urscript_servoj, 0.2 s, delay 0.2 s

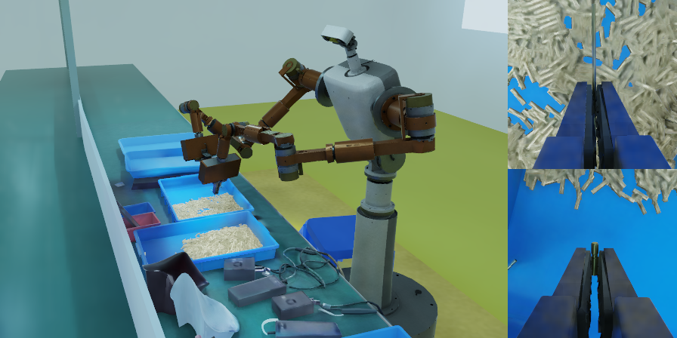R joints 153 -72 -72 -89 35 135 -89, 465 -351 95, -7 30 -95, 97 26 0, 2. L joints -17 105 -2 -49 -82 63 -7, 468 -194 75, 8 -31 -95, -96 -26 1, 0. Camera 976 1612 848, -33 -88 -34, -94 35 0
servoj([2.6732, -1.2645, -1.2591, -1.5534, 0.6136, 2.3479, -1.5546]) # right
rq_move(249) # right
servoj([-0.2912, 1.8329, -0.0304, -0.8615, -1.4338, 1.1016, -0.1176]) # left
rq_move(254) # left

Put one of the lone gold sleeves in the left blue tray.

rq_move(255) # right
servoj([-0.2784, 1.8084, -0.0121, -0.8481, -1.4600, 1.1738, -0.0764]) # left
rq_move(255) # left
